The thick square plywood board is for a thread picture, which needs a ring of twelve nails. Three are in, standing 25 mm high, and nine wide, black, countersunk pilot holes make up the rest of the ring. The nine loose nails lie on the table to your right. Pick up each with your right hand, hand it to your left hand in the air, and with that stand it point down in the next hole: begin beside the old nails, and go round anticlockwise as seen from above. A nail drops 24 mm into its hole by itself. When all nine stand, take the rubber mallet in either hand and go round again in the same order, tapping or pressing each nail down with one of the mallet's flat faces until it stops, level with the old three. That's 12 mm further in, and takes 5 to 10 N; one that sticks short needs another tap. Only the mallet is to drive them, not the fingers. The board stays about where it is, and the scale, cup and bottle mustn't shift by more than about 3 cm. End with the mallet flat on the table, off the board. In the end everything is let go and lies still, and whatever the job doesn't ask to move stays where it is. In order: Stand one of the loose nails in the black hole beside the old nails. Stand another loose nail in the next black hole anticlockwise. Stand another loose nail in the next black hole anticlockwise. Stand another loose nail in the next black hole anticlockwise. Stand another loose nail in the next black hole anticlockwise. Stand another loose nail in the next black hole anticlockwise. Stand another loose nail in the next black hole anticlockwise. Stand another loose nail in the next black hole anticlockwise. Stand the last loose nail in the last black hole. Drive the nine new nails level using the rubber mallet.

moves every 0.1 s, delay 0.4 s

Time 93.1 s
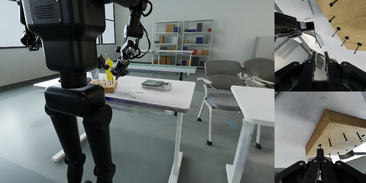C518 R463563510461574554411485456002e500454476 L450547523581557512448561560019e338497502

R492482513
R497488509
R499492506e512498494
R500496503e512501494
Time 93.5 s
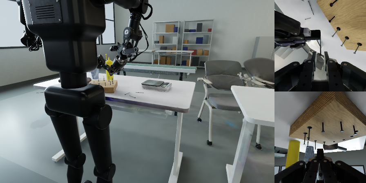C518 R453557516450564558424500435002e502456476 L450547523581557512448561560019e338497502

R502498502
hold
hold
hold
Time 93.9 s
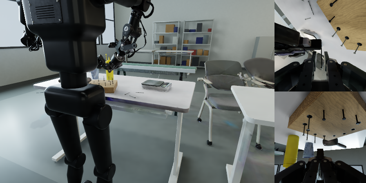C518 R451552519450564558424501435002e504454475 L450547523581557512448561560019e338497502

hold
hold
L500500500500500500481
L500500500500500500481
L500500500500500500491
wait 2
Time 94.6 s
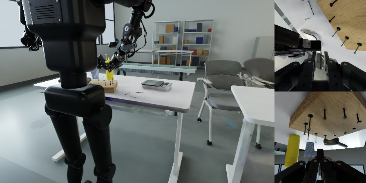C518 R451552519450564559424501435002e505454474 L450547523581557512448561560019e338497502

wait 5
R501500500500500500526
R501500500500500500526
R500500500500500500518
hold
hold
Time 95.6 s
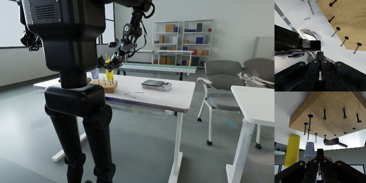C518 R452552519451564559424500435005e505454474 L450547523581557512448561560002e338497502

hold
hold
R502498497 L499500500501500500499
R505496494499500499500 L498500501502500501499
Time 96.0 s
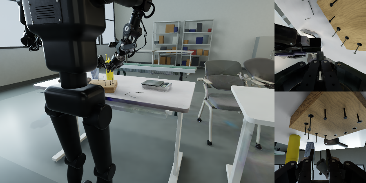C518 R452552519451564559424500435025e505453474 L450547523581557512448561560002e338497502

R518495484495501495500 L485500505508504504499
R529495474491501492500e524478484 L473500509513509506499
R539503466486501488500e524475483 L459503516519513509499
R545509463483502486500 L450506520523516512499
R545517461481500484500 L448512520524517514499
R543522462480500483500 L452516519524518513499
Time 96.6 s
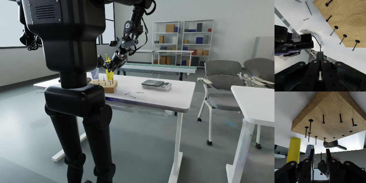C518 R454551515452567557424500436025e506450473 L449546524581558513449558564002e337496502

R540530465479501482500 L462523515520516511499
R537535468478500481500 L470530513517513510499
R526536476481500483500 L484530507510508506499
R517536483485500486500e489533510 L492528503504504503499
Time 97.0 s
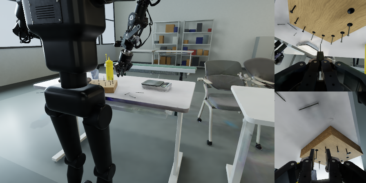C518 R474557497471590534423499437025e511442469 L430549530574565514463523590002e327483505

R507526491491499493500e501529502 L498519499
R500516497497500498500 L499513499
R499507500 L500506499
R499502500 L499503498
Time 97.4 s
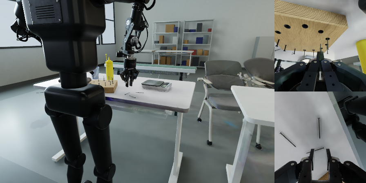C518 R488571485496600506422501438025e504446474 L420560535569570517477500597002e326481505

L499502499
hold
hold
hold
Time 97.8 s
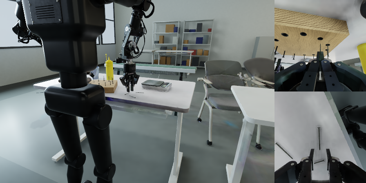C518 R489576483501600500422501438025e504453475 L420564535569570516478499598002e328483505

hold
R500503500 L500502499
R500506500 L500503499
R500506500 L500502500
R500506500e511510494 L500503501
R500507499e513512493 L500503500
R500505498 L500502500
R500505499 L500503500
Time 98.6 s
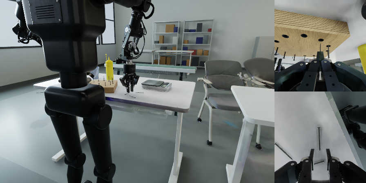C518 R488578483501600501422501438025e505454474 L420565534569571516478499598002e328484505

R501507500 L500504500
R500506499e507509495 L500503499
R500506499e508509494 L500502499
R501507499 L500503500
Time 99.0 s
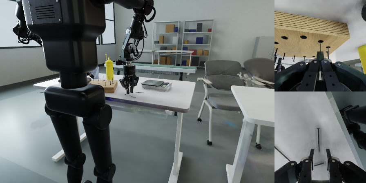C518 R488580483501600501422501438025e507458473 L420566535569571516478499598002e328484505

R501505499 L500503500
R500504499 L500503500
R499505500 L500503500
R499504499e506508495 L500502500
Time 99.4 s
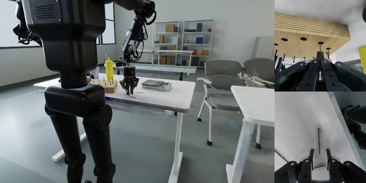C518 R488582484501600501422501437025e509461472 L420567534569570516478499598002e329485505

R499503499e508507494
R501502499
hold
hold
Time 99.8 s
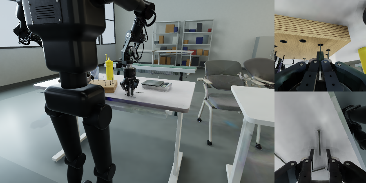C518 R488584484501600501422501437025e509463471 L420568535569571516478499598002e329485505

hold
hold
hold
hold
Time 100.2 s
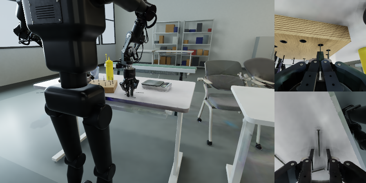C518 R488584483501600501422501437025e510464470 L420568534569571516478499598002e329485505

R500500500499500501475 L500500500500500500519
R500500500499500501475 L500500500500500500519
R501500501500500500487 L500500500500500500514
hold
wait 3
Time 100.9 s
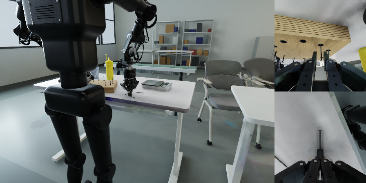C518 R488584483500600500422500438002e511464470 L420568534569571516478499598017e329485505

hold
hold
L501496499
R500499500 L503492499
R500490500500504501500 L510479496497496498500
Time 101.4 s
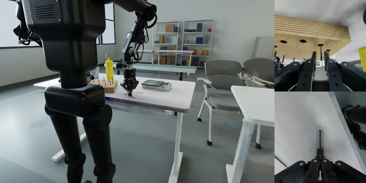C518 R488584483500600500422500437002e511464470 L420568534569571516478499598019e329485505

R499481501500508502500 L518467495494493496500
R499474505501520505500 L529462488487489493500
R498471507501531508500e527485481 L536463486482485491500
R498474510499539509500 L544469482479483489500
R497479511497544511500 L546475480478483488500
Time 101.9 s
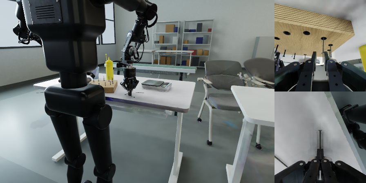C518 R488582483499600499420499441002e512463469 L423563533570570516475503597019e329485505

R496484512496545512500 L542484482478484488500
R496486512494544512500 L536491486478485488500
R496489513492543512500 L523498493483489491500
R496492515491544512500 L514502496489493495500
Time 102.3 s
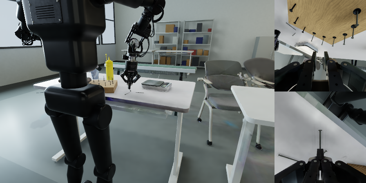C518 R486572486487599501402487484002e521457463 L437550528575565515455532584019e331489504

R496496515488543512500 L506502499495497498500
R495498515486542513500 L502500500
R495502515485541513500
R495505514483540513500
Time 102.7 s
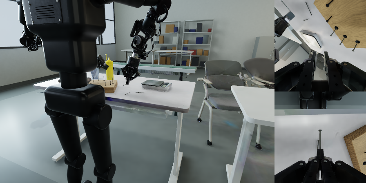C518 R483566491471596504417472548002e526458457 L449547523581557513448559562019e337498500

R494508513482538513500e492514506
R493510513482536512500e490514508
R497510508486525508500
R497507505491515506500
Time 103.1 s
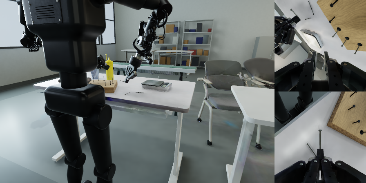C518 R481565497456590507468477592002e527463454 L450547523581557513448561560019e338499500

R498503502496508503500
R499501501
Re498497504
Re498497504
